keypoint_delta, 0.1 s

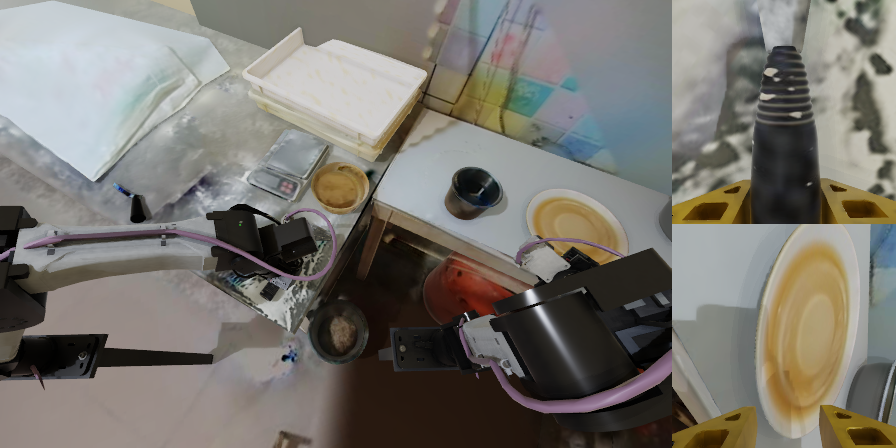R 485 548 191, 48 57 67, 41 -82 41, 29. L -115 599 188, 9 98 15, 87 -1 -49, 27. Camera 615, 0 89 46, 100 0 0

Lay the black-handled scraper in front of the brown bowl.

R500500500502497501498504498 L499502500475501511522500486
